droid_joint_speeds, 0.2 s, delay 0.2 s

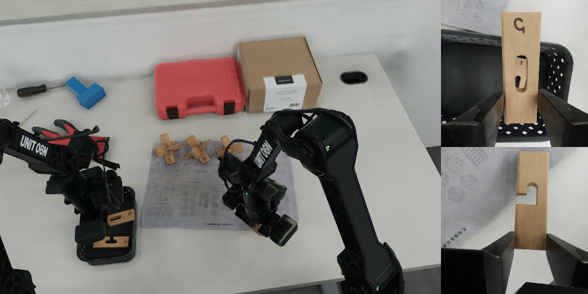R joints 33 128 51 -21 1 82, 209 -154 68, -13 -10 -99, -72 -68 16, 28. L joints -13 116 45 -24 11 71, 245 216 119, -10 -20 -98, -98 -12 13, 28. Camera -136 -28 949, 56 -5 -83, -9 -100 0

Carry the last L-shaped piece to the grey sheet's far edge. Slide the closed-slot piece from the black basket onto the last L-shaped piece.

[-0.12, -0.17, -0.25, 0.40, -0.26, -0.70, 1.00, -0.08, 0.13, 0.30, -0.30, 0.23, -0.32, 0.99]
